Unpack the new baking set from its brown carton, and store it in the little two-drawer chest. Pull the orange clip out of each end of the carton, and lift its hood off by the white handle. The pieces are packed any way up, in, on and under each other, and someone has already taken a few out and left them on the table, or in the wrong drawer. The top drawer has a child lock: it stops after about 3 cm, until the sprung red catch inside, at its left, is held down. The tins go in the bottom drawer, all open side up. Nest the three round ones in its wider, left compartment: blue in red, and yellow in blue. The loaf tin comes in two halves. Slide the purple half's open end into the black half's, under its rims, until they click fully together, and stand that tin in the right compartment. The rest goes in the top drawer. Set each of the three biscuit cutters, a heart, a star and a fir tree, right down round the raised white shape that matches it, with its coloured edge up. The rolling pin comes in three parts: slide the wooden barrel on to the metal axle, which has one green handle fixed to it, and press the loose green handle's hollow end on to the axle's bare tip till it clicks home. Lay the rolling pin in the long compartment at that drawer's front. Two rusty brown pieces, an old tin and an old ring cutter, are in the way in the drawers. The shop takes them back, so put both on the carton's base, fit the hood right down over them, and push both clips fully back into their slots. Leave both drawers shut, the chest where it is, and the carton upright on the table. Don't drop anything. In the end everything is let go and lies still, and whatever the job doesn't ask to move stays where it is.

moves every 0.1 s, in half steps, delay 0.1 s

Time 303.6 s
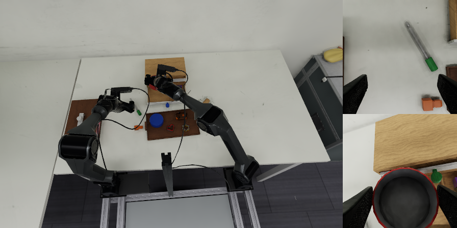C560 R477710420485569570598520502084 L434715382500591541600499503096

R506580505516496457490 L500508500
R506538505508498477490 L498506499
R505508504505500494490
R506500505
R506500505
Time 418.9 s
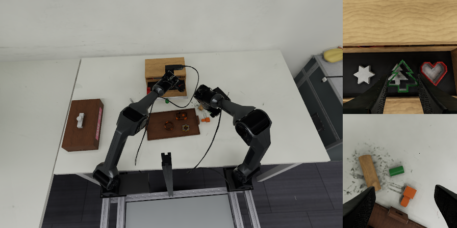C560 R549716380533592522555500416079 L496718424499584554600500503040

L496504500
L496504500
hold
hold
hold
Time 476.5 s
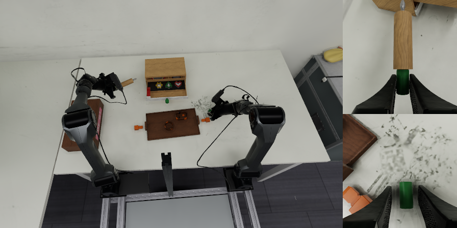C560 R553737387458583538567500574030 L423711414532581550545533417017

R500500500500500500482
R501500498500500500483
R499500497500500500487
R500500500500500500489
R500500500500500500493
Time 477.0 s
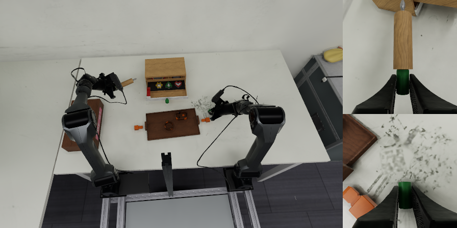C560 R553737387458583538567500574016 L423711414532581550545533417017

R500500500500500500493
R500500500500500500493
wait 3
R496488498500498500490 L516496494500504500490
R494476499500494500490 L531492490500508500490
R492466498501492498490 L543488487500510500490
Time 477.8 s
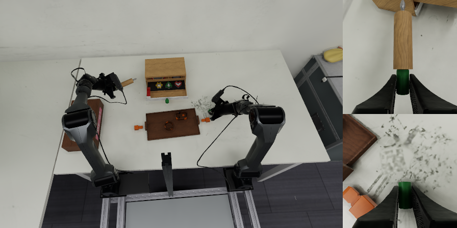C560 R553737387459583537567500574016 L423711414532581549545533417017

R489458499503488499490 L554484483500512500490
R480452500503480499490 L567480478500516500490
R470448499503470497490 L578480474500520500490
R466444497503464497490 L588482472500522500490
R465442495503462495490 L591484469500522500490
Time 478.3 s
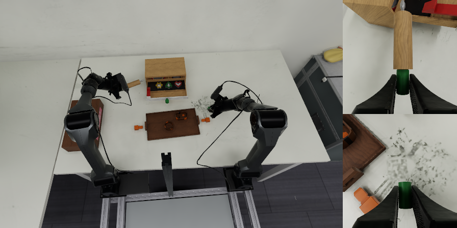C560 R550728387455583533556498583016 L436709411537581545535533412017

R466442493503462495490 L591486469500522500490
R466444493503462495490 L591488469500522500490
R468444494503462495490 L591490469500522500490
R468444494503462495490 L592492468500522500490
R468444494503462495490 L592494468500522500490
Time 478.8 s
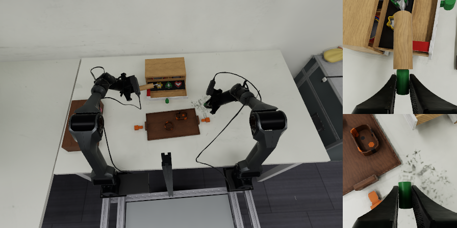C560 R544719388451584523535495593016 L453707406543581540522533408017

R468444492503462495490 L591496469498520499490
R456456495503470495490 L591498469498520499490
R442470497500478496490 L591500469500520500490
R457486498499488497490 L590502473500520500490
R478498496496494498490 L589506475500520500490
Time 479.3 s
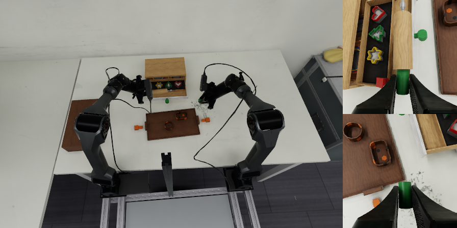C560 R535709388449585515515491599016 L471707400549581532507532406017

R496502498 L588510477500520500490
L586510480500520500490
R489500499 L588514481503520499490
R478500501 L591518480503520499490
R479500502 L563512487503514499490
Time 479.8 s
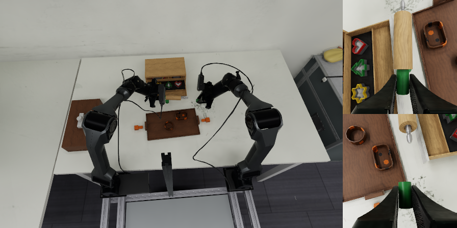C560 R532710388449585513513492599016 L490711394553582522491531405017

R488500501 L537504497503506499490
R497500503 L514496504
L506494507
L505494509
L503494508
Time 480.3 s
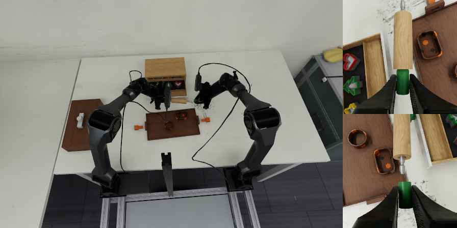C560 R530710387449585512513493599016 L495712392554582520488531406017

L503494508
L503498503
hold
hold
hold
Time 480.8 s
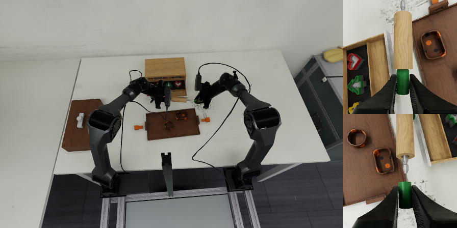C560 R530710388450585513513493599016 L495712393554581522488533406017

hold
R495502502
R491504505
R489504506
R487504505501498503490
R491502505
R496500505
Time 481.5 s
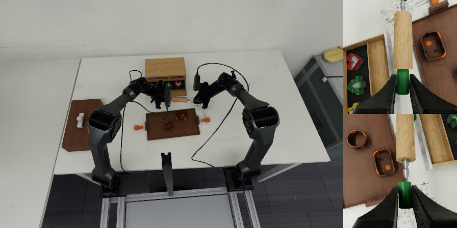C560 R529711388449586511512494599016 L495712393554581521489532406017

R496498505
R496496505
R497496503
R498498504
hold
hold
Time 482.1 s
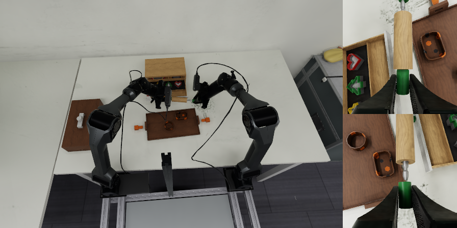C560 R528710388449585512512493599016 L495712393554581521489532406017

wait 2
R500500500
R497500501499502497490
hold
R495500502
R495502502
R497502503
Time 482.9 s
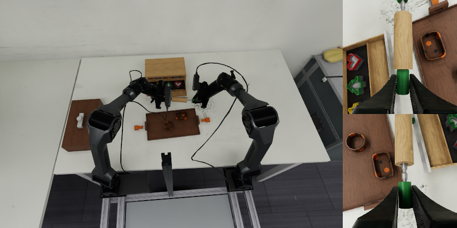C560 R527710389449585512512493599016 L495712393554581521489532406017

R492502503
R488500503
R490502502
R497502501
hold
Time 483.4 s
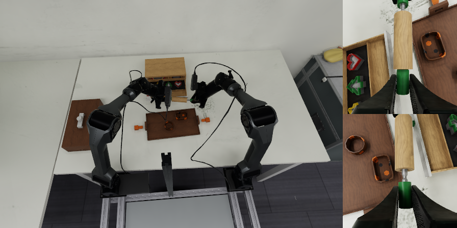C560 R525710389449585512512493599016 L495712393554581521489532406017

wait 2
R493500501
R486500502
R480500504
R480500504
R479500503
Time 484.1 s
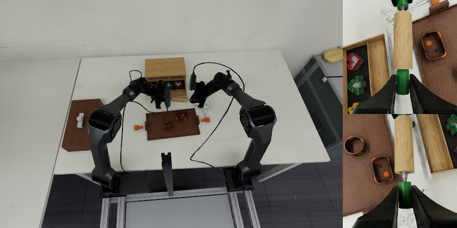C560 R524711389450586512512493599016 L495712393554581522489532406017

R477500503
R479500502
R484498501
R485498500 L503498497
R487498500 L503498497
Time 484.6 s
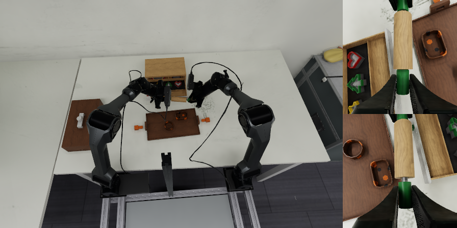C560 R522711390451586512513493599017 L494712394554581522489532406017

R487498499 L503498497
R493498501
R493498501
R493498501
R494498499
R494498499
R496498500
R496498498
R496498498
R496498498
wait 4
R503498497
R508498497
R508500497502498501516
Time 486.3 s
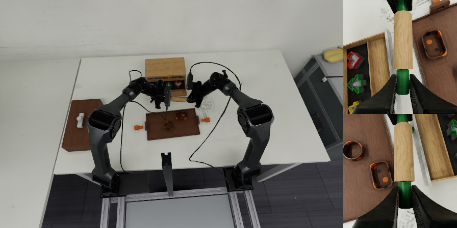C560 R521711390450586512512493599017 L494712394554581522489532406017

R506500496500500500516
R508500497500500500512
R510502498
R511502496
R511500496
R510502498
R510502498
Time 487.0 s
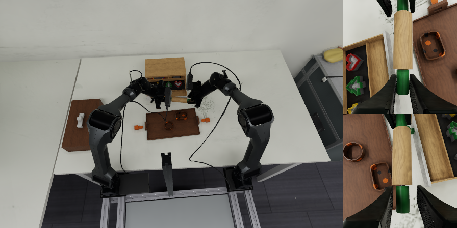C560 R520711390450586513512493599031 L495712393554581521488532406017

R520484496
R528466493
R540446490 L497500503
R549434490 L494500504
R549454498500518500500 L477500520498494504490
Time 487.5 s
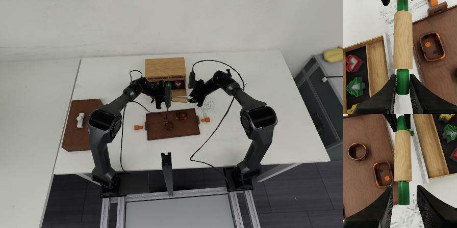C560 R523705389449585513512492599031 L496712393555581521488532406017

R547482508503536503500 L462500540496488505490
R542506513503548503500 L451504550494484508490
R540514518503550503500 L443512553491482509490
R536512521504550506500 L442514550491482509490
R536510521504550506500 L442514550491484509490
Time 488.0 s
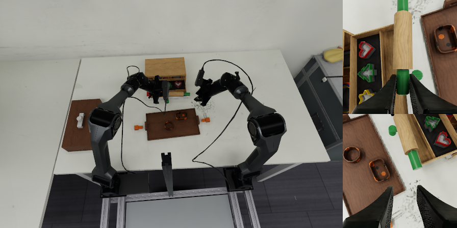C560 R530702389451583527537492592031 L489710402551583524498530404017

R538510522504550506500 L447522544491486509490
R536508521504552506500 L453532540492486507490
R536508521505550504505 L467530524495492506490
R536508521507548503505 L480522510496496505490
R535510519507546503500 L488512503
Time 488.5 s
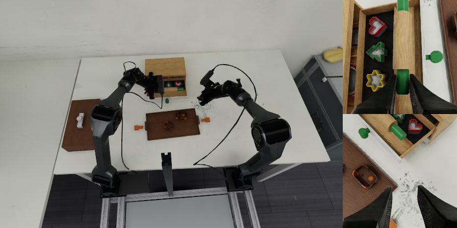C560 R535703392458580543565493576034 L482713409546585525504526403017

R534508518507546503500 L490508502
R534508518506548505500 L490508502
R531506519506548505500 L491508500
R531506519506546505500 L491508500
R531504519506546505500 L493506501
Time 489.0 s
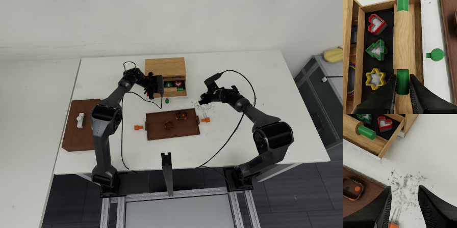C560 R541705394473578556586494550035 L482714409546586524504525403017

R527502517507538503500 L496504500
R522500515507530503500
R518500513506524501505
R516502512506522501505
R521504512505530503500
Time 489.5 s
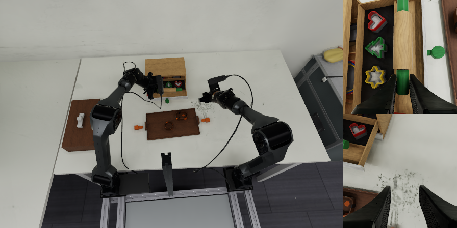C560 R545706396486576564596495527038 L481714409545586524504525403017

R525508512505536504500
R529512513503542503500
R534518511502546501500
R538518513502550501500
R541514517504554502500
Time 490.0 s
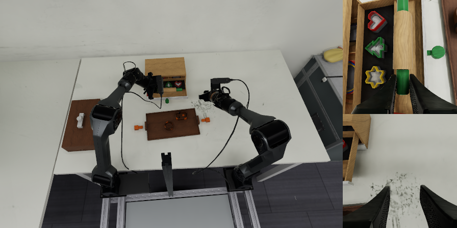C560 R549707398500573568600499500039 L481714409545586524504525403017

R532508517504538500500
R521502512503522497500
R513498510503508495500
R508498510503502495500
R508498510
